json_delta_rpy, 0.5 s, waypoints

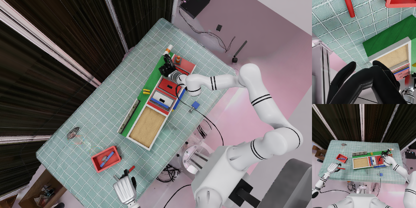R 578 -319 158, 71 -71 6, 10 1 -99, 41, tips -24 89 125, -44 121 152, -31 77 82, -45 76 74, -65 69 67. L 322 277 164, 7 -60 -80, 92 -27 29, 29, tips 19 95 118, 46 118 144, 39 79 96, 49 70 65, 58 73 48. Camera 351 26 1123, 10 -11 -99, -77 -63 -1

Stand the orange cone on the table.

{"right": {"position": {"x": -40.7, "y": 2.2, "z": 40.5}, "rotation": {"roll": 5.4, "pitch": -10.2, "yaw": -3.8}, "grip": 0.46, "thumb": {"thumb_x": 0.3, "thumb_y": 0.6, "thumb_z": -0.8}, "index": {"index_x": 0.0, "index_y": -0.6, "index_z": -0.1}, "little": {"little_x": 0.1, "little_y": 0.0, "little_z": -0.1}}, "left": {"position": {"x": -0.1, "y": 0.0, "z": -0.2}, "rotation": {"roll": 0.1, "pitch": 0.0, "yaw": 0.0}, "grip": 0.34, "thumb": {"thumb_x": -0.2, "thumb_y": 0.3, "thumb_z": -0.5}, "index": {"index_x": 0.0, "index_y": -0.3, "index_z": -0.1}, "ring": {"ring_x": -0.1, "ring_y": 0.0, "ring_z": -0.2}}}
